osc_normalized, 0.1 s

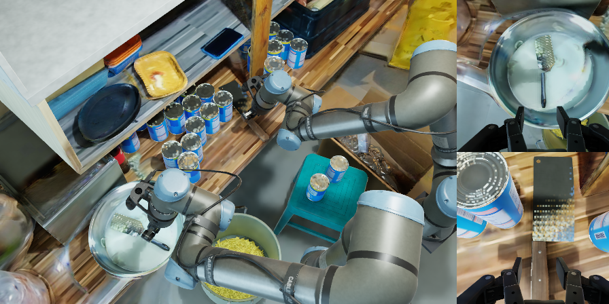R 680 -65 55, 35 1 -94, -4 -100 -3, 52. L 462 477 189, 19 23 -95, 44 -89 -12, 50. Camera 26 530 1263, 41 -30 -86, -60 -80 0

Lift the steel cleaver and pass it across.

[0.008, 0.000, -0.022, 0.000, 0.000, 0.000, -0.19, 0.000, 0.000, 0.000, 0.000, 0.000, 0.000, -0.13]
